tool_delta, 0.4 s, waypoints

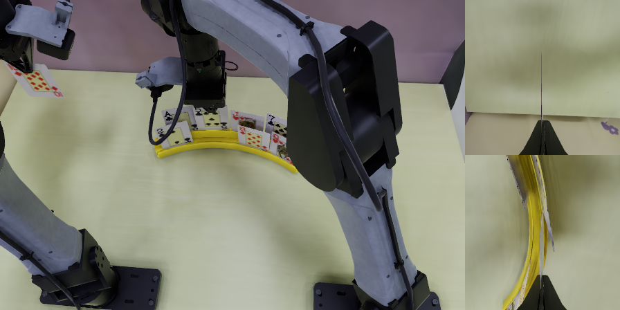R -61 487 353, 1 100 -1, 3 1 100, 1. L -350 387 372, -12 99 0, 0 0 -100, 1. Camera 611, -4 89 46, 100 4 0

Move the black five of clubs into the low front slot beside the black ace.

R495491415488510500499 L500500500500500500499
